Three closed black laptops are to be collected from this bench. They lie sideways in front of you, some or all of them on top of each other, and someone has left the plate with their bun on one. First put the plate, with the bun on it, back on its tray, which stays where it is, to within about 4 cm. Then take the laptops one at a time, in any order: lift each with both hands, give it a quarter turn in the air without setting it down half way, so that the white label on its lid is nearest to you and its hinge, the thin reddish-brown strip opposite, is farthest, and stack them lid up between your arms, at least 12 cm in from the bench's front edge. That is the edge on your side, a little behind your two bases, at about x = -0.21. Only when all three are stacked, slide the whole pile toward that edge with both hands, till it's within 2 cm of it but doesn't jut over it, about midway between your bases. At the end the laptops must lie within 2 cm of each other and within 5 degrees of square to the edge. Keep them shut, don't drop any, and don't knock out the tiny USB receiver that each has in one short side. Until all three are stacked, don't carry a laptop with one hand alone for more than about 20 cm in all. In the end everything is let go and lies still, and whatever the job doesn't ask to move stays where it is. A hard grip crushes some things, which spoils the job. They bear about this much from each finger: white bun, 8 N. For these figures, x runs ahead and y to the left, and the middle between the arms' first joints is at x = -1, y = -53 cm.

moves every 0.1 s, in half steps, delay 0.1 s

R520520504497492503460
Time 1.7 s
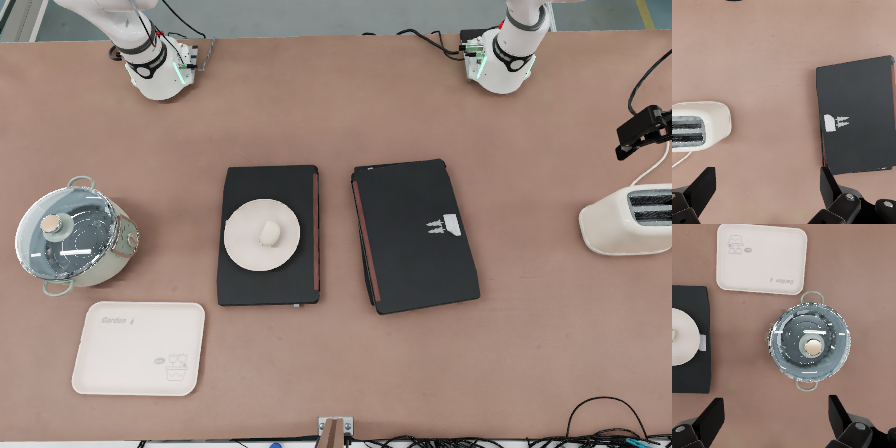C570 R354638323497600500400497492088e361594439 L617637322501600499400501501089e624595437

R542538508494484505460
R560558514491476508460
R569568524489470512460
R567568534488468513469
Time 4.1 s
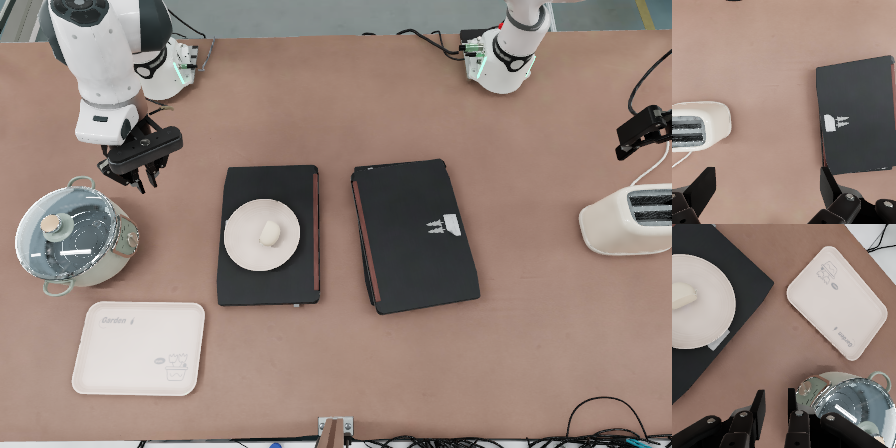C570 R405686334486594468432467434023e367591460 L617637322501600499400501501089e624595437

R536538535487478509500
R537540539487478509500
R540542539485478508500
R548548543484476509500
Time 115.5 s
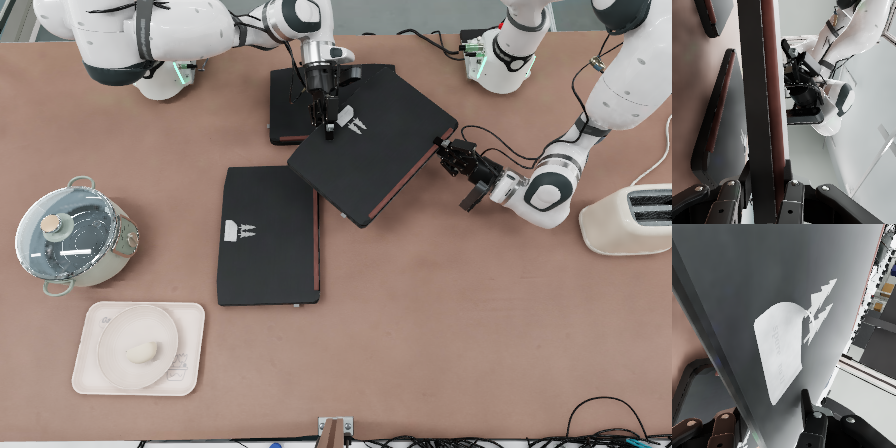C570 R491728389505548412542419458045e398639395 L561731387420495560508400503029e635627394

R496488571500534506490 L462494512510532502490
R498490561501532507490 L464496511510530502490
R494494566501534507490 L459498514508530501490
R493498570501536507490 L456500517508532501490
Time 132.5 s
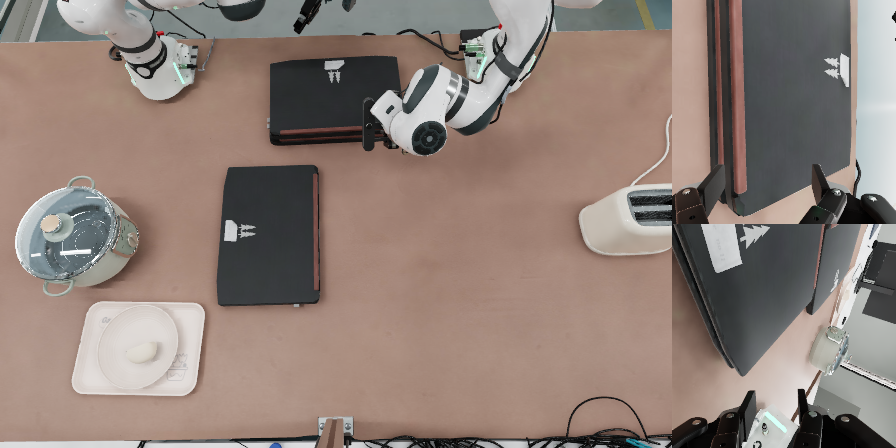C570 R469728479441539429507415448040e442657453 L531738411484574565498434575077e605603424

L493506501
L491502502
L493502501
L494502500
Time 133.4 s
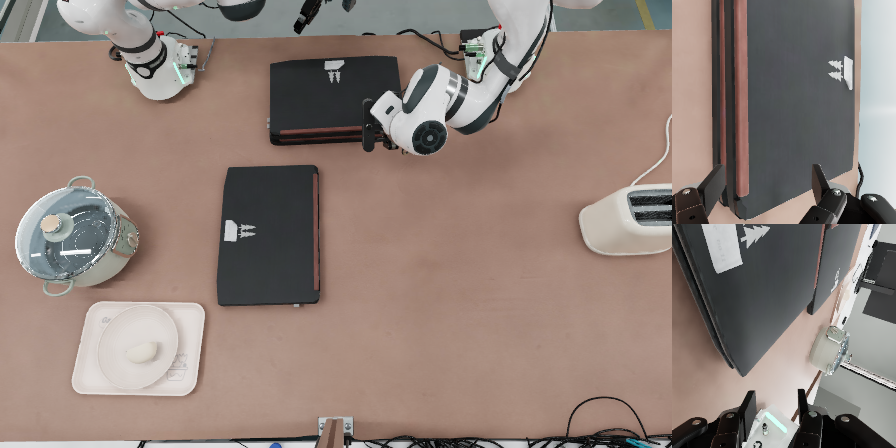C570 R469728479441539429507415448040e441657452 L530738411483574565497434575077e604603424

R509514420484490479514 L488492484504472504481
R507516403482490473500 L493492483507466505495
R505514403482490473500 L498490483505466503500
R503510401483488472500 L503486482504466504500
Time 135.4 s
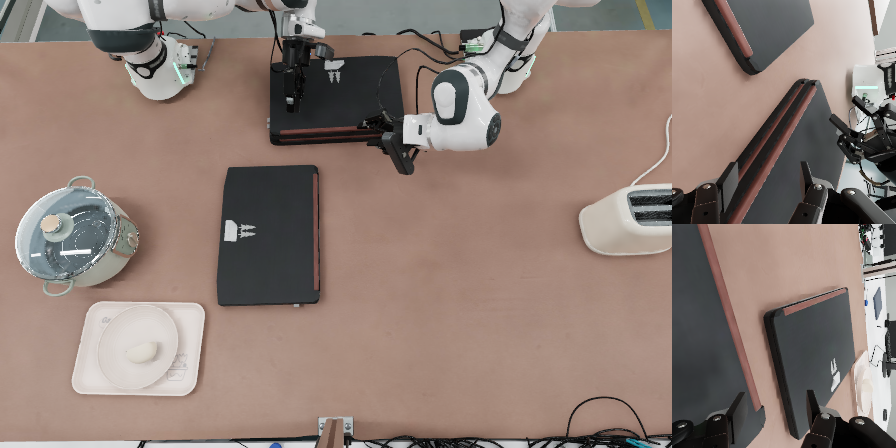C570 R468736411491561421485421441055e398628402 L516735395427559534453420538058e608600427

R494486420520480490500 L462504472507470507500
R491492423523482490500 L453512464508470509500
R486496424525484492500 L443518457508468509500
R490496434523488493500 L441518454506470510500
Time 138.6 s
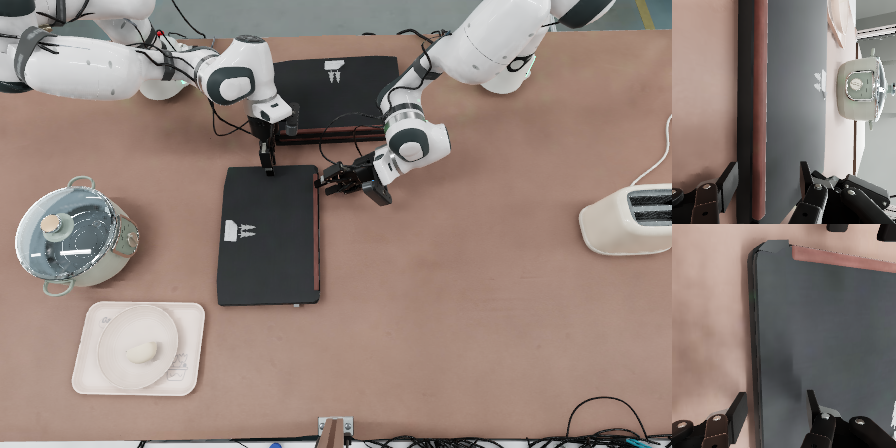C570 R452757380502589454502453412055e351637387 L486753363412546484454411499058e593623405

R496498501
R493498501
R493498501
R493498501
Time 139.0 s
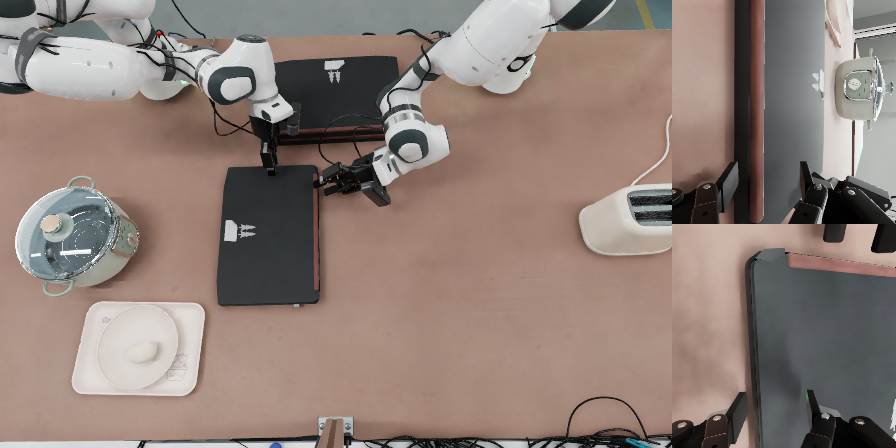C570 R453757380502589454501454411055e351637387 L486753363412545484455411499057e593624404

R493498501
R493498501
R493498501
R493498501
R493498501
R493498493 L501498499
R493498483497500503500
R493498474 L502498496
R495498470494500502500 L502498493
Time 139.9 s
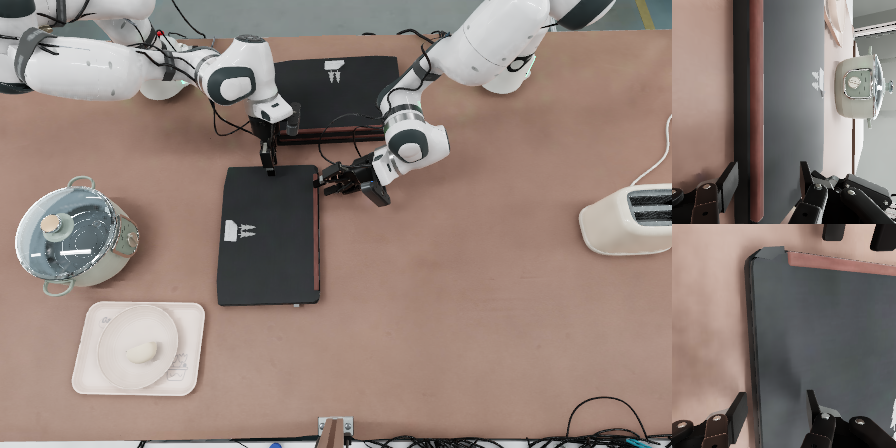C570 R452757380502589454501454411055e350637387 L485753363412545485454411500058e593624404

R498496464491500502500 L504498489
R501496462490498501500 L504498486
R502498460490498501500 L505500482
R503498458490498501500 L504500480
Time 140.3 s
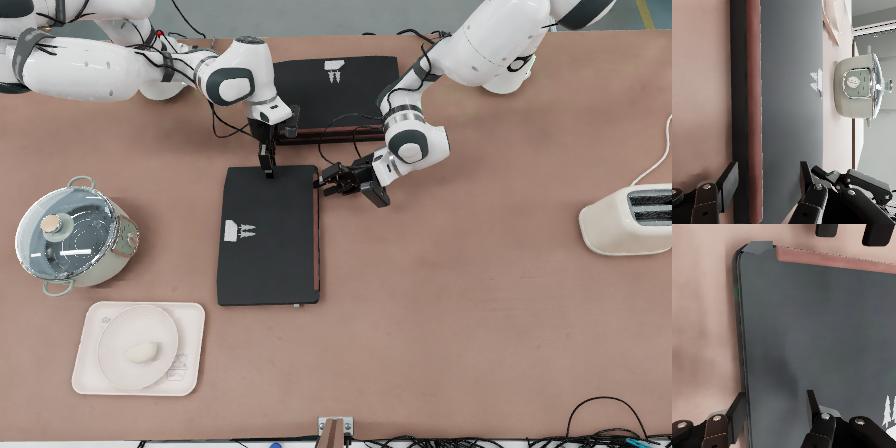C570 R452757378502588452501452412055e350637387 L485752362412545485454411501058e593624404

R502498451489500502500 L506500479
R502498442486500502500 L504502478
R503498436486500502500 L504504478
R503498428483500502500 L504504478
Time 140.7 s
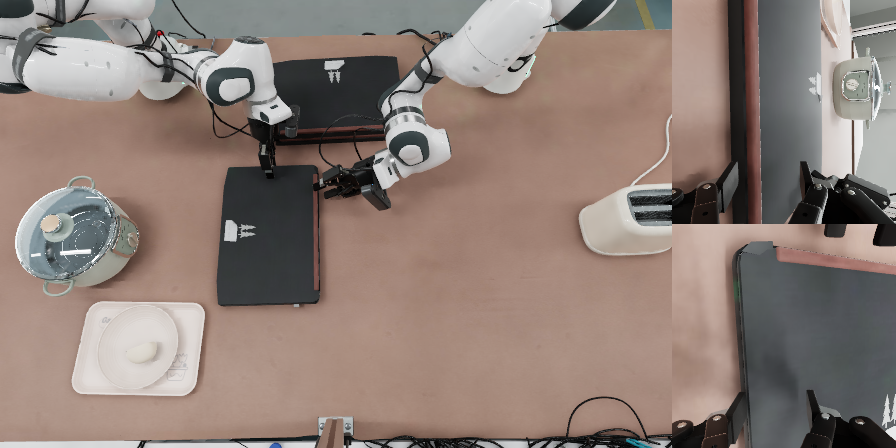C570 R452757378502587451501451413055e350637387 L486752360412545485455411502058e593624404

R502496421481500503500 L504506478
R501496416480502502500 L503506479
R501496419483502502500 L504506480
R499496423484502503500 L504506480
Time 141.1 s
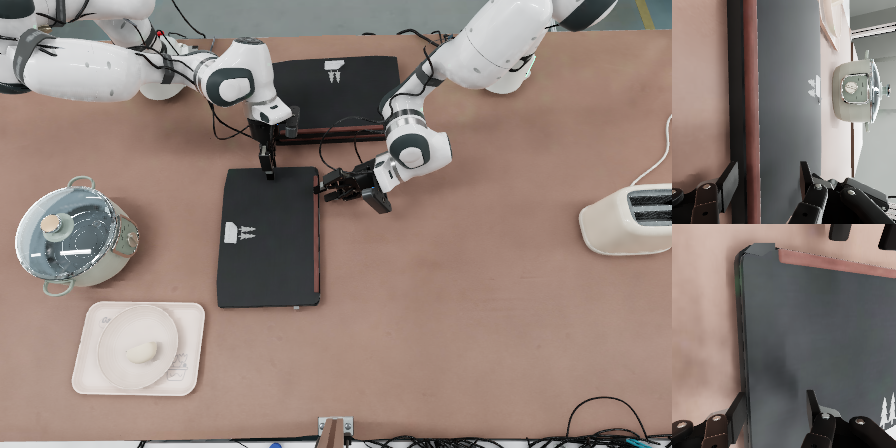C570 R452757376503586449502449414055e350638387 L486752358412544485455411502058e593624404

R499494442481502503493 L504506483
R498494456479504503493 L504506483
R498494459479504503493 L504508486
R497494463471502504491 L504508489
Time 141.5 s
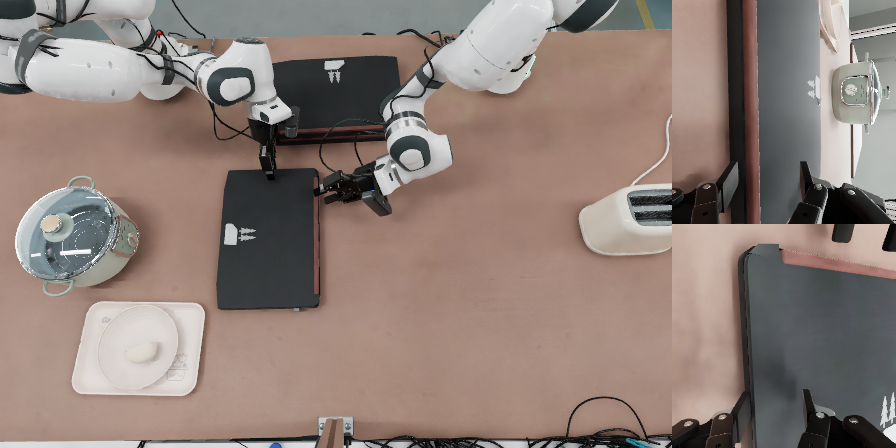C570 R452757376503585447501447415048e352638387 L486751356412544485455411502057e593625403

R496494469469502504491 L503508492
R497494473467500502492 L503506492
R496492471467502502500 L503506492
R497494476470500502500 L503506492
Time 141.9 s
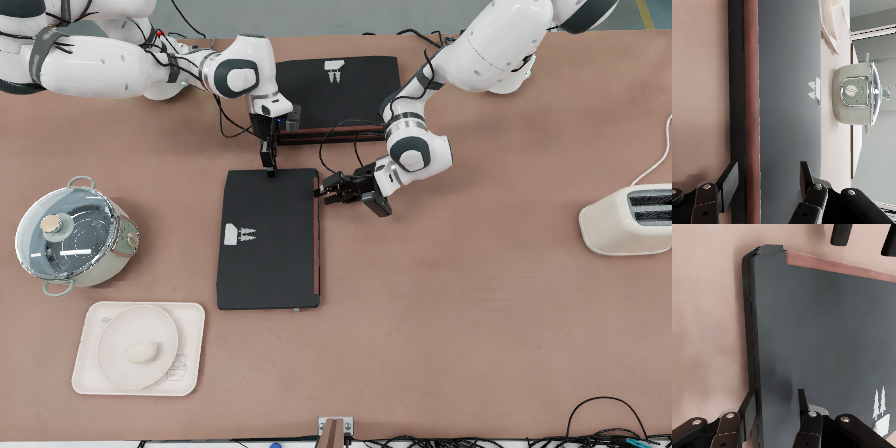C570 R452757378503580439501439420040e356637386 L486752356412544485455411501058e593625403

R496494480470500502500 L503506495
R497496484473500503500 L501504499
R495496483480500502500
R497496481487500503500
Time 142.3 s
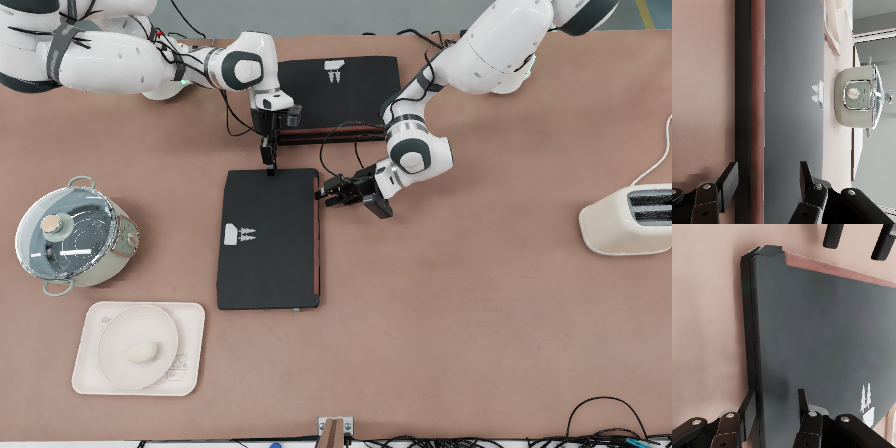C570 R452757378502572430500430428040e362636387 L487753355412545484455411499058e593626402

R497496481491500502500
R497496481491500502500
R497496481493500501500
R497496481493500501500
R497496481493500501500
R497496481494500502500
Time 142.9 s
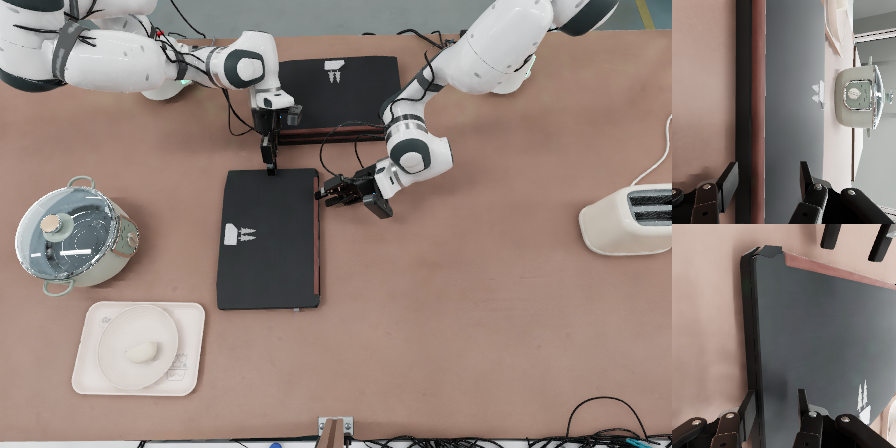C570 R452757378502571430501430429040e364636387 L486753355412545484455411499057e593626402

R495498483494500502500
R495498483
R497498484
R497500484
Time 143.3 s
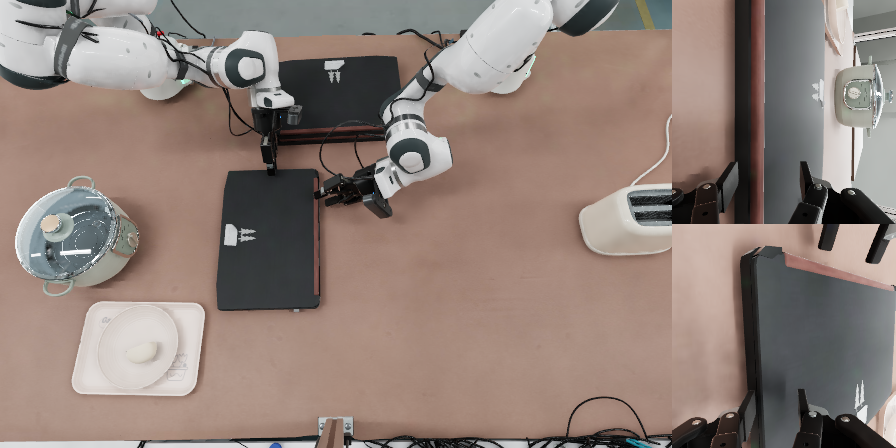C570 R452756378502570428501428430040e365634388 L486753355412545485455411499058e593626402

R497500484
R497500484
R497500484
R497500484
R497500484
R497500484
R497500484
R497502487 L501500504
R496506490 L499502508
R496508490 L499504514
R496512490 L499506517
R497514487 L500508518
R498516486 L502510520
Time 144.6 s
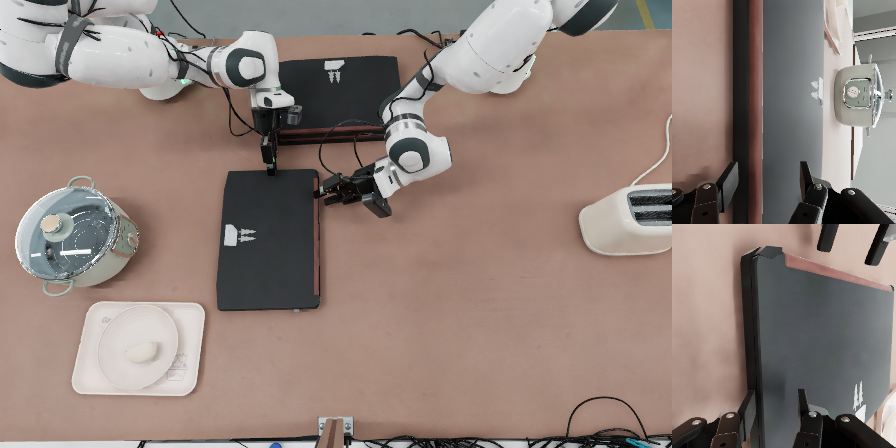C570 R452756377502569428502428431040e366634388 L486752356412545485455411499057e593626402

R498520486 L502510520
R498522486 L502510520
R497524487 L500508516
R497524487 L501506513
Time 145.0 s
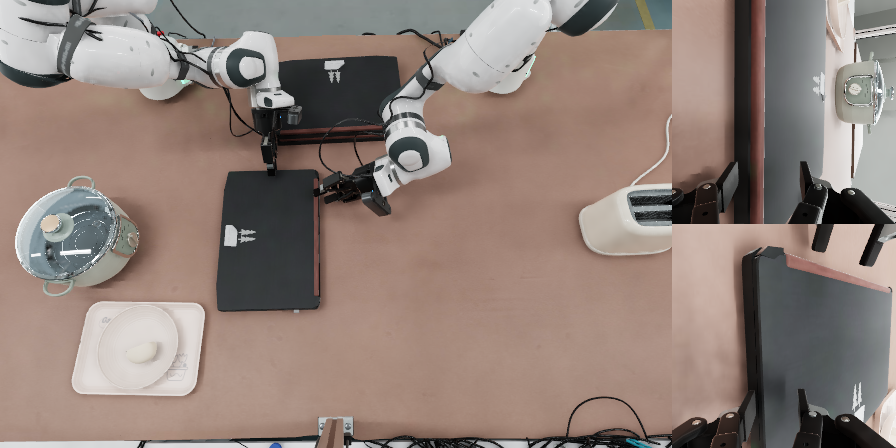C570 R453757377503568427502427432040e366634388 L486753357412545486454411499057e593626402

R497522487 L501506510
R498520489 L501506510
R498518489 L501506510
R498518489 L501506510
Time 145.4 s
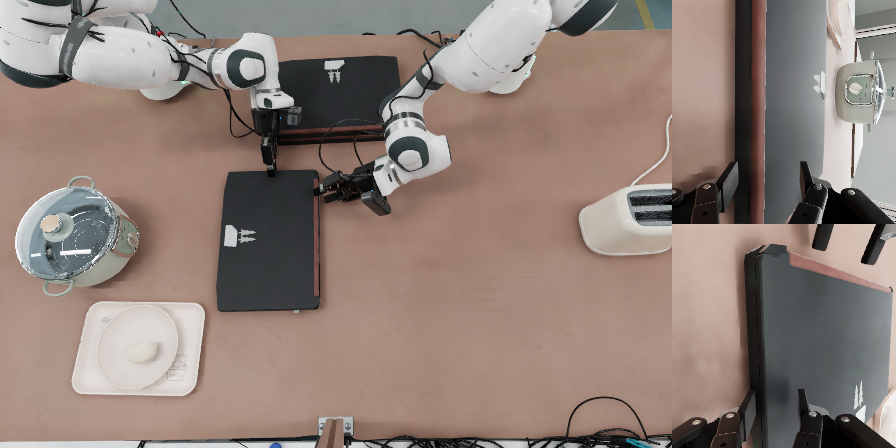C570 R452757377503568427502426432040e367634388 L486753358412545486454411499057e593626403

R498518489 L501504510
R498518489 L500502506
R498518489
R498518489 L502498496
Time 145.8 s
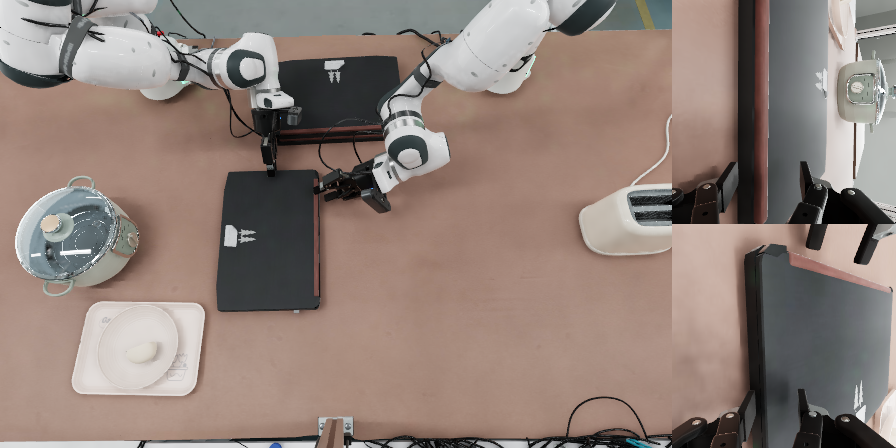C570 R452757377503568427502426432040e367634388 L486754359412546485454411499057e592626403

R498518489 L503498495
R498518489 L503498497
R498518489
R498518489
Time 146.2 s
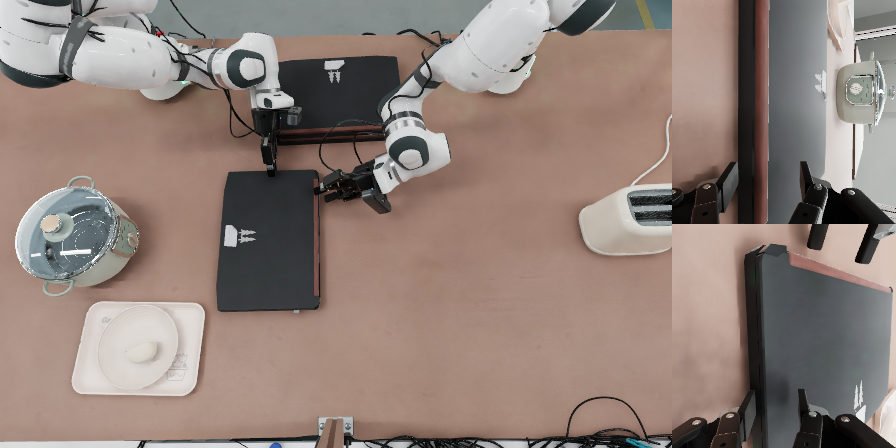C570 R452757377503568427502426432040e367634388 L486754359412545484455411499057e592626403

R498518489
R498518489
R498518489
R498518489
R498518489
R496506477501504501500
R495496467497506503500 L501498499
R494492457496508501500 L500498497
R493486447494508502500 L500498497
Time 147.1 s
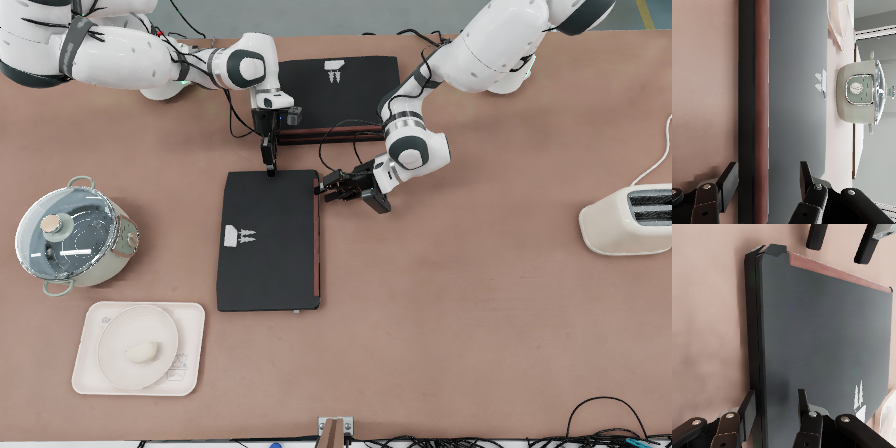C570 R452757377503568426502426432040e367634388 L486754359412545485455411499057e592626403

R494484442493508504500 L502496496
R494484439493508504500 L500496494
R495486443494506502500 L500496494
R496488447496504504500 L499496493
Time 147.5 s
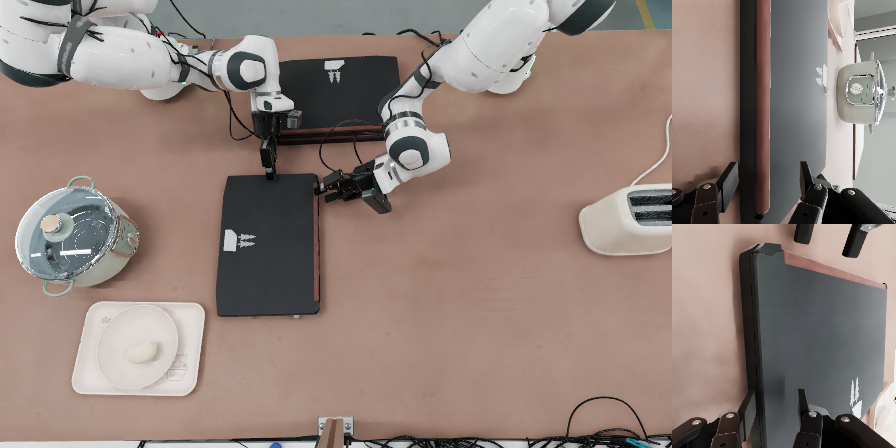C570 R452756373501566425500425434040e367633388 L486754358412545484454411499057e592626403

R497490452 L498496491
R496492453 L499496490
R498494459 L498496489
R498496462 L498496489
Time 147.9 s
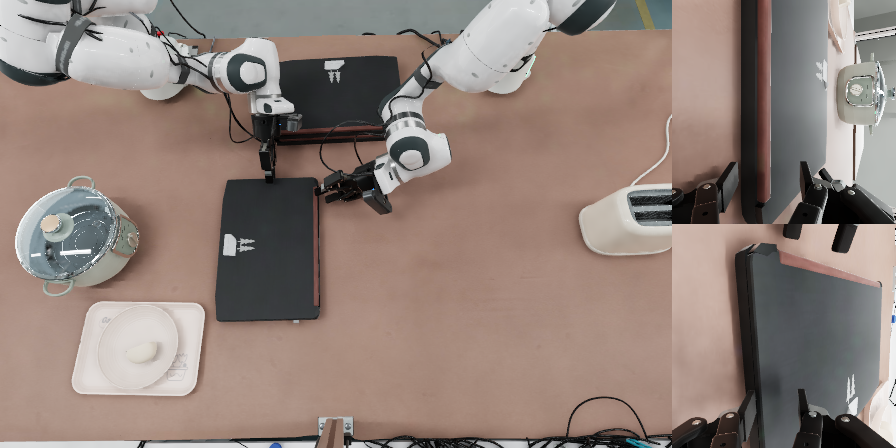C570 R452756370500565424500424435040e367633388 L487754358412545484454411499057e592626403

R500500476503500503500 L495496488
R501506486505500503500 L495496488
R502510496507498502500 L495498488
R503512503510498502500 L495498488
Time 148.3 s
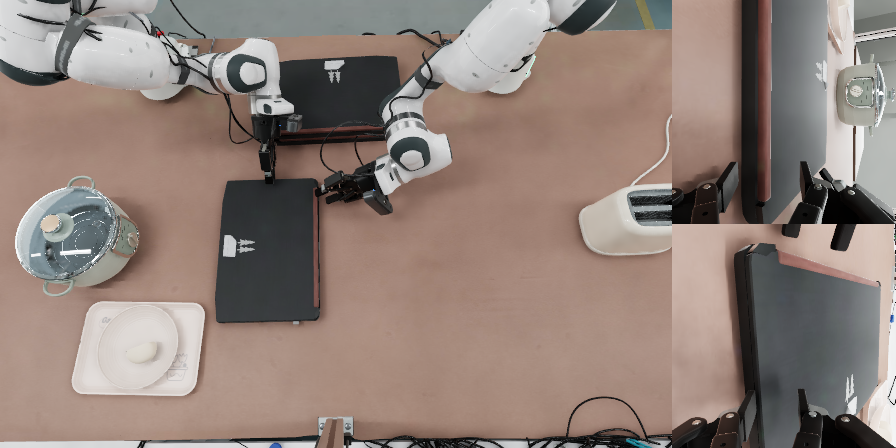C570 R452755370500564424499424436040e367633388 L487754357412545484454411500057e592626403

R502516509510498502500 L495498488
R503518513510496502500 L494498490
R505522517513496502500 L494498490
R504528520514496501500 L494498490
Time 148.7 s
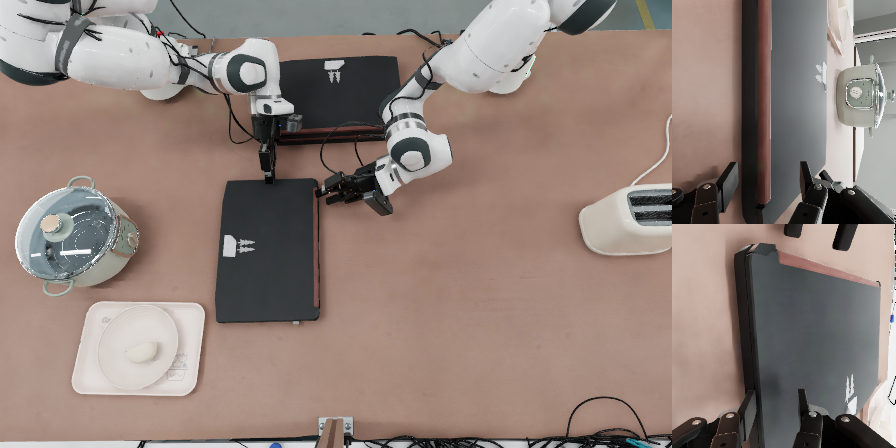C570 R452755370500564424499424436040e367633388 L487754357412545483454411500057e592626403

R505528517514496501500 L494498490
R506528516514496501500 L495500491
R508526515514496501500 L496504493
R509526513513496502500 L499506496
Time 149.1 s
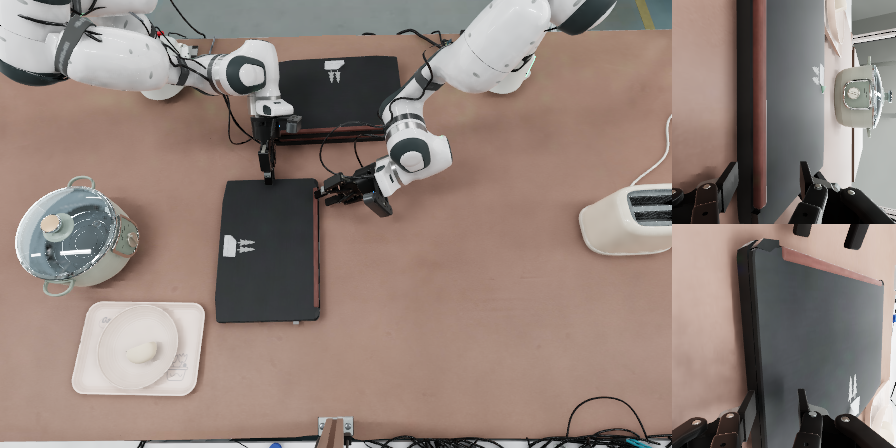C570 R451757370500565424500424435040e367633388 L486753355412544483455411500057e592626403

R510524515511496501500 L499506499
R510524515511496501500 L499508499
R510522515511496501500 L499508499
R510522515511496501500 L499508499
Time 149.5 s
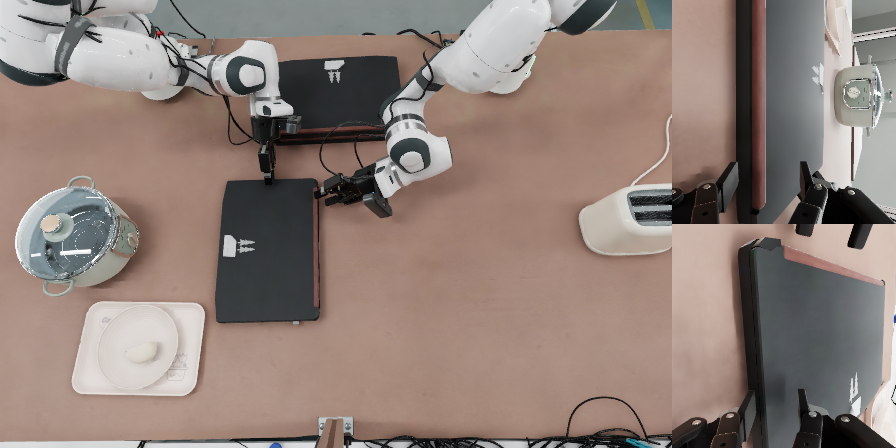C570 R451757370500565424500424435040e367633388 L486753355412545484455411500057e592626403

R510522515511496501500 L500508497
R510520515511496501500 L500508497
R509516513510498502500 L499508499
R508512512508498501500 L499506499
